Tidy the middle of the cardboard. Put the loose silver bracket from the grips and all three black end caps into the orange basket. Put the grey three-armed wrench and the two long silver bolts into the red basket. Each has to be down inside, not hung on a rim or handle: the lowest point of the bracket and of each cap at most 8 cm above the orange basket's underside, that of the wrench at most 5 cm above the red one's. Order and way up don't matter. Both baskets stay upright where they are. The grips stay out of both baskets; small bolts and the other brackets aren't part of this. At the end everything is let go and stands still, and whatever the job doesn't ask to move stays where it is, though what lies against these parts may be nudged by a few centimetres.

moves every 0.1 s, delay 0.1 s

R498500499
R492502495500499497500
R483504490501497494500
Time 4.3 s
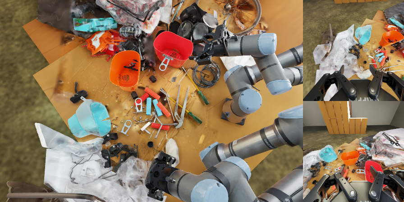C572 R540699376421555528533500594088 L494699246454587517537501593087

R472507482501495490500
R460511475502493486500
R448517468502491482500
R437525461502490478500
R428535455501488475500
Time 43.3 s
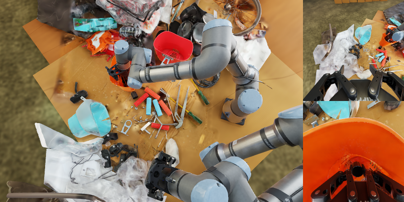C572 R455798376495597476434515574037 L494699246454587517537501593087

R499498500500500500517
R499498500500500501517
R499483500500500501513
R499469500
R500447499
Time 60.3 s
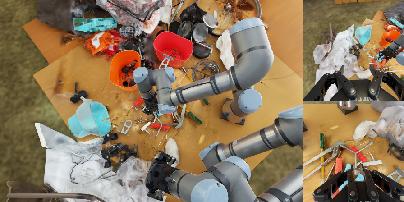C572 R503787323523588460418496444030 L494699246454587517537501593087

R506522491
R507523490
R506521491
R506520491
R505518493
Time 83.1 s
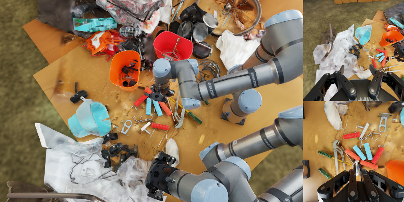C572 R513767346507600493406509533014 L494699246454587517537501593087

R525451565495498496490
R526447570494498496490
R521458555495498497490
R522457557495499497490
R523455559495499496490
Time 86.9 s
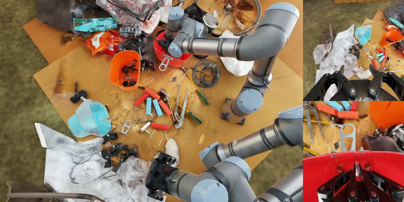C572 R525788421492598482416503555014 L494699246454587517537501593087

R507529502500505503490
R505517501500503502490
R503509500
R502505500
R501503499
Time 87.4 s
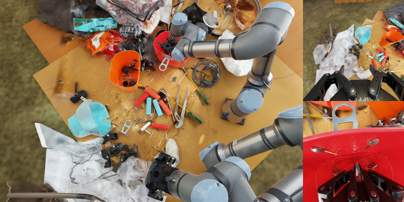C572 R526797422488598483419500559014 L494699246454587517537501593087

hold
hold
hold
hold
hold
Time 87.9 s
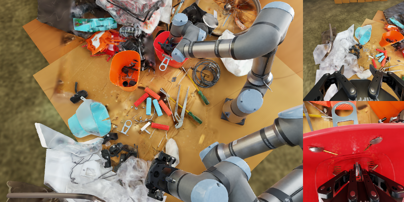C572 R527798422487598483419500559014 L494699246454587517537501593087

hold
R500499500500499500517
R500499501500499500517
R500499501500499500517
R500498501500500500517
R499482501500500500508
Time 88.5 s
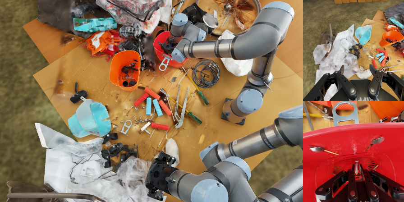C572 R527798422488598482419500559026 L494699246454587517537501593087

R499467500
R499444500
R499426500
R498415494501499500500
R497408488501497500500
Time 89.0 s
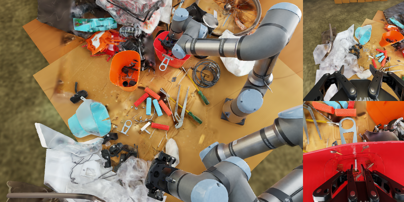C572 R527787422488598482419501559030 L494699246454587517537501593087

R497428488
R493435474502490501500
R490440461503483501500
R486442448504477501500
R483443440505473501500
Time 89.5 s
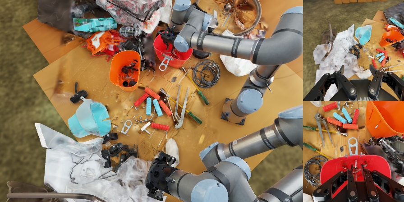C572 R525765416489598483415500552030 L494699246454587517537501593087

R487457451504478501500
R491471466503485501500
R495483480501491500500
R497491490501495500500
R498495495
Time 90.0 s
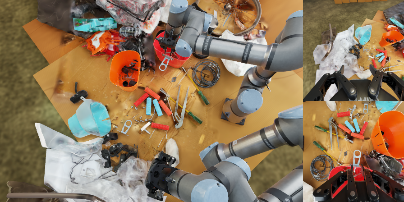C572 R521753404492598484406498534030 L494699246454587517537501593087

R499497497
R499499499
hold
hold
hold
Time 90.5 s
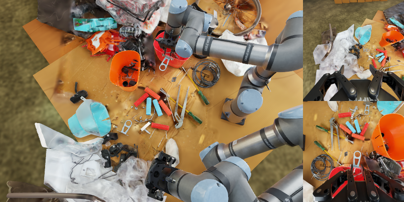C572 R521752403492598484405497532030 L494699246454587517537501593087

hold
R496502497500499500500
R487508485501494500500
R472516466502487500500
R456526442503477499500
R443536417504468499500
R434544392506460499500
R448537409505467499500
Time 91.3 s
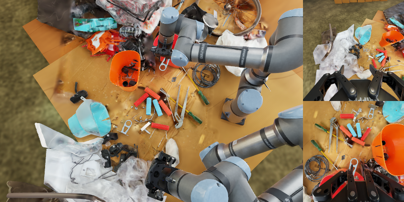C572 R511757391494599486401497516030 L494699246454587517537501593087

R449542392506463500500
R453546376506459500500
R465537398505467500500
R469542381506462500500
R476544370506459501500
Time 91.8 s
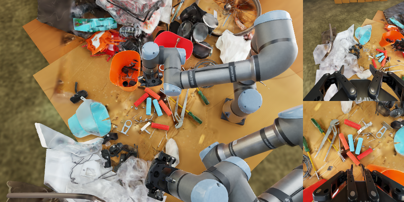C572 R493770356499600491404497474030 L494699246454587517537501593087

R484536395505467501500
R490539385505464501500
R498539385505465501500
R503538384505465501500
R508535395505468501500
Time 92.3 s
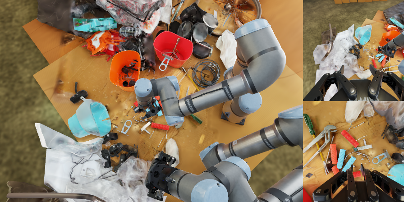C572 R488781321500600497420498440030 L494699246454587517537501593087

R509528418504475501500
R508519445503483500500
R506512468502490500500
R504507484501495500500
R503505493
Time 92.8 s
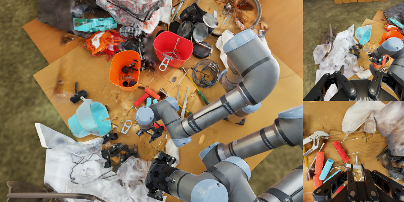C572 R489787301500600500434500425030 L494699246454587517537501593087

R502503497
R502503499
R502502500
hold
hold
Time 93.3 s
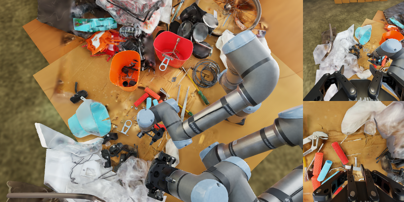C572 R490788300500600500435500424030 L494699246454587517537501593087

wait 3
R499505500
R499511500500499500500
R499516500
R500520499
R500522500
R500523500
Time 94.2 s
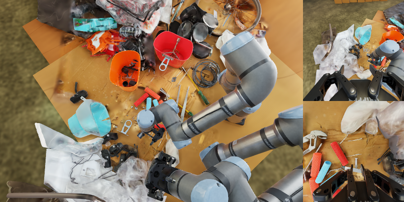C572 R490791300500600500436500423030 L494699246454587517537501593087

R500524500
R500524500
R500523500
R500521500
R500518500
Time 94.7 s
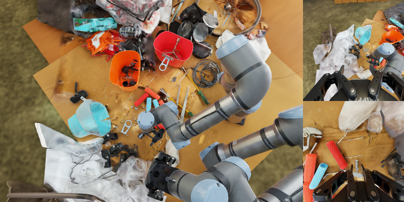C572 R490799300500600500436500423030 L494699246454587517537501593087

R500516499
R500512499
R500509499
R500506500
R500504500
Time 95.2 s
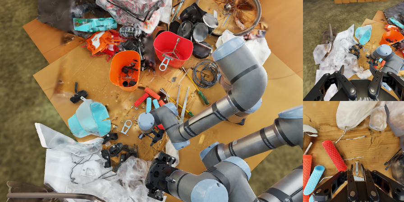C572 R490803300500600500436500423030 L494699246454587517537501593087

R500502500500499500470
R499501500500499500470
R499500500500499500470
hold
R499499499500500500485
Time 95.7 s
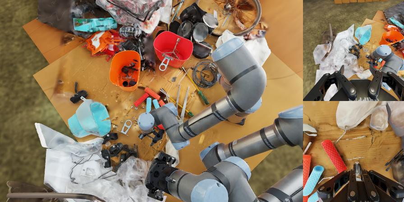C572 R490804300500600500436500423014 L494699246454587517537501593087

R499499499500500500486
R507489493500500500486
R516478487500500500486
R517455494500501500490
R517436503499502500490
R518428524498508500490
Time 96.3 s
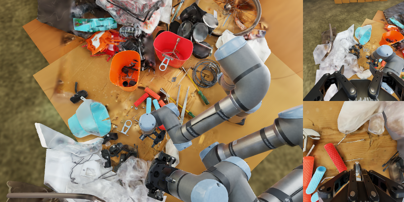C572 R493797298500600500436500423014 L494699246454587517537501593087

R518426541497513501490
R514443539497512501490
R516448549497515501490
R519452558496517501490
R521450567496519501490
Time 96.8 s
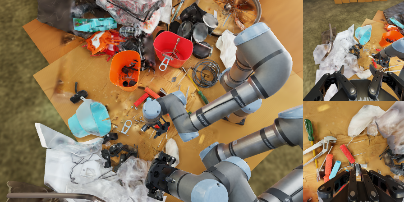C572 R497780308499600498429498430014 L494699246454587517537501593087

R518461555497516501490
R519459559497517501490
R520457562496518502490
R522452569496520502490
R524448575495521502490
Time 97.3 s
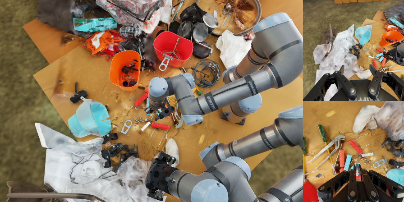C572 R502766326497600495417495444014 L494699246454587517537501593087

R519459559496517501490
R519457560496517501490
R519456562496518501490
R521451568496519502490
R523447574496521502490
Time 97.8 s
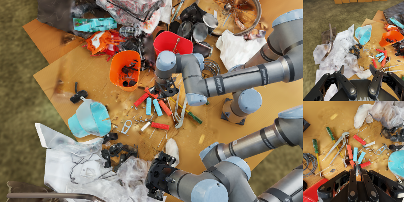C572 R509752347494599491408491463014 L494699246454587517537501593087

R518458558497517502490
R519457560496517502490
R519456562496518502490
R521451569496520502490
R517460556497516501490
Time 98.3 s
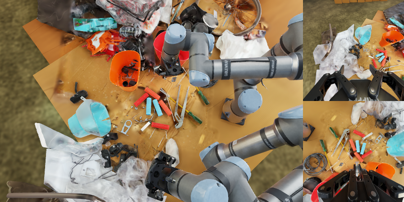C572 R515740364491599489403489480014 L494699246454587517537501593087

R518458559497516501490
R519456562496517501490
R521451569496519502490
R523448575495521502490
R518459558496517501490
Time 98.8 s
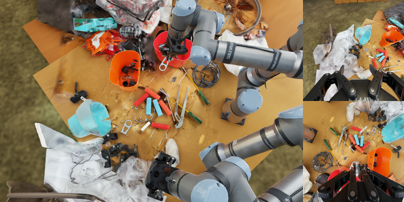C572 R521725386487598487401487500014 L494699246454587517537501593087

R518459558496517501490
R518460558496517501490
R514469545497513501490
R511478532498509501490
R507487519499505501490
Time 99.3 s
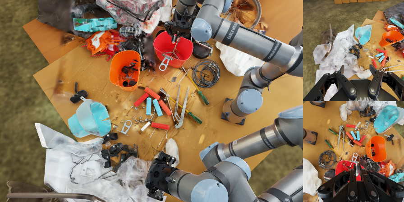C572 R526714401484598486402486516014 L494699246454587517537501593087

R504493509
R502497504
R501498502
hold
hold
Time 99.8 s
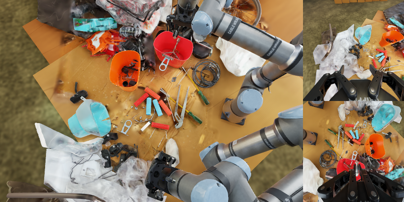C572 R527711404482597486403485519014 L494699246454587517537501593087

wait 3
R498506502
R493522507500501499490
R486547515500502498490
R482576524500503498490
R480604532501505497490
R484628535501506497490
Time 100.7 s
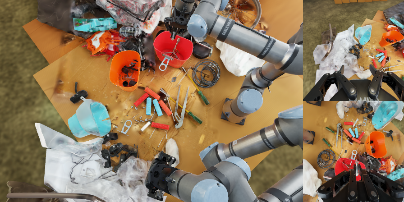C572 R524721408483598486403486520014 L494699246454587517537501593087

R489605528501505497490
R497616526501505497490
R506623523500505497490
R515633520500506497490
R515606515500505497490
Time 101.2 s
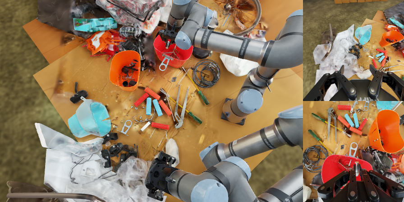C572 R521755416485598487404489525014 L494699246454587517537501593087

R521603510500505497490
R525593506501504497490
R526584504501504498490
R524567502501503498490
R518546501
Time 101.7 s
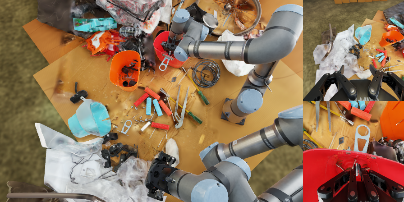C572 R527786420487599488405491530014 L494699246454587517537501593087

R512527500
R507515500
R503507500
R502504500
R501502500
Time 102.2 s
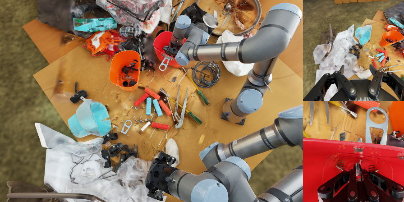C572 R530795420488599489405492531014 L494699246454587517537501593087

hold
hold
hold
hold
R500500500500500500517
R500499500500500500517
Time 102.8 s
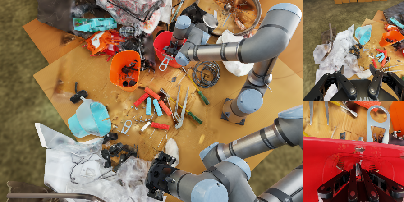C572 R531795420488599489405492531014 L494699246454587517537501593087

R500499500500500500517
R500499500500500500517
R500484500500500500508
R500469500
R499446500
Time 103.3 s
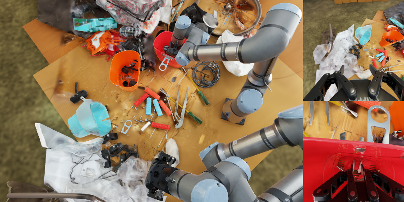C572 R531795420489599489405493531030 L494699246454587517537501593087

R499428500
R499415500500500501540
R499407500500500501540
R500427500500500501540
R500425500500500500540
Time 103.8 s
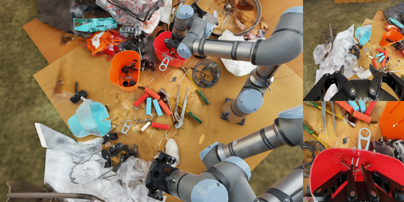C572 R531774420488599489405492531038 L494699246454587517537501593087

R500423500500500500540
R500418500500500500526
R500414500500500500517
R500433500500500500517
R500453500
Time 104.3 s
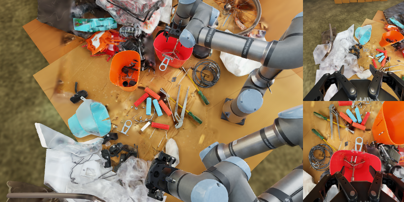C572 R530751420489599489405493532085 L494699246454587517537501593087

R500472500
R500485500
R500492500
R500496500
hold
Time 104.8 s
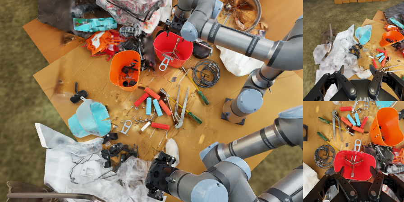C572 R531742420489599489405493532087 L494699246454587517537501593087

hold
R500502500
R500503500
R500503500
R500503500
R500502500
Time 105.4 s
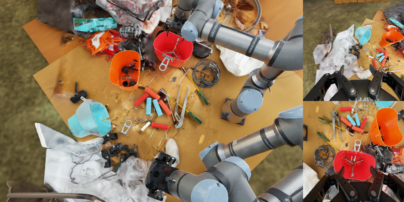C572 R531742420488599489405492532087 L494699246454587517537501593087

hold
hold
hold
hold
hold
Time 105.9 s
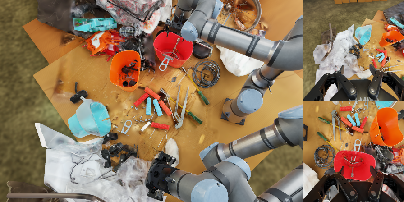C572 R531742420488599489405493532087 L494699246454587517537501593087

hold
hold
hold
hold
hold
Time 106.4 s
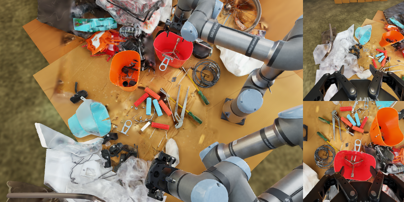C572 R531742420489599489405493532087 L494699246454587517537501593087

hold
hold
hold
hold
hold
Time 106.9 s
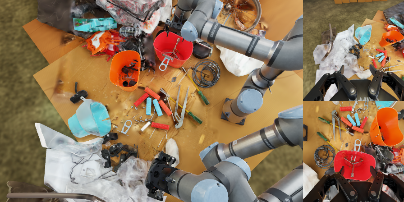C572 R531742420489599489405493532087 L494699246454587517537501593087

done
